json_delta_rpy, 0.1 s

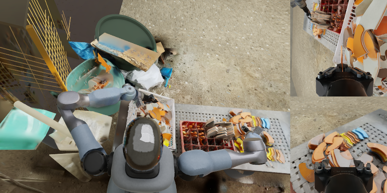R 394 -861 122, 55 -42 -72, -63 -78 -3, 76. L 500 -96 340, 22 -68 -70, -22 66 -72, 4. Camera -152 0 1447, 53 0 -85, 3 -100 2

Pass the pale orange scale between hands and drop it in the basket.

{"right": {"position": {"x": 3.5, "y": 0.3, "z": -14.4}, "rotation": {"roll": -1.1, "pitch": -1.4, "yaw": -0.2}, "grip": 0.74}, "left": {"position": {"x": 1.8, "y": 0.1, "z": -4.0}, "rotation": {"roll": 1.5, "pitch": 0.5, "yaw": -0.2}, "grip": 0.00}}
